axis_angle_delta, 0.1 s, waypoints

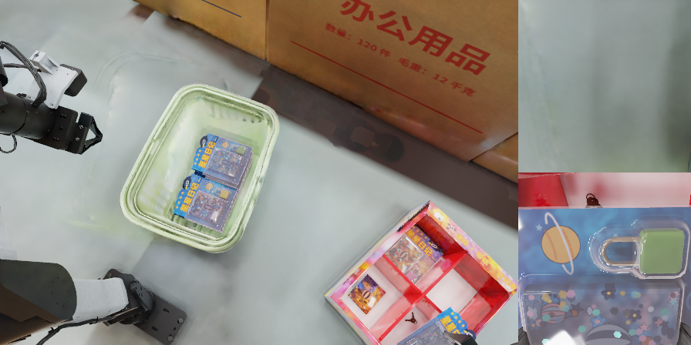R 210 -314 144, 37 19 -91, -86 43 -26, 67. L 229 422 237, 32 5 -94, 18 -98 1, 82. Camera 147 -5 783, 30 16 -94, 48 -87 0

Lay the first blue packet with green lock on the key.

right position: -0.7 -0.2 -3.4; rotation: -0.12 0.97 0.21 6.5; gripper: 5.6
left position: 0.0 0.0 0.0; rotation: -0.63 0.28 -0.73 0.3; gripper: 8.3
